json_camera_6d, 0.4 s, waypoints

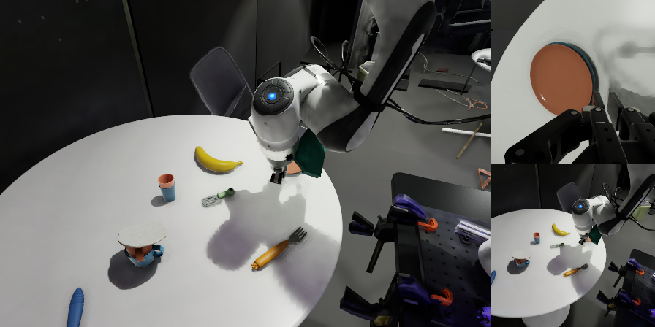R 104 20 789, 17 39 90, -27 90 -34, 13. Camera 533, 0 -80 -60
{"arm": {"position": [0.104, 0.020, 0.789], "rotation": [0.946, 0.190, -0.262, -0.274, 0.899, -0.341], "gripper": 0.013}}

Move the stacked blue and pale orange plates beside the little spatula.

{"arm": {"position": [0.109, 0.021, 0.812], "rotation": [0.946, 0.194, -0.260, -0.274, 0.908, -0.318], "gripper": 0.013}}
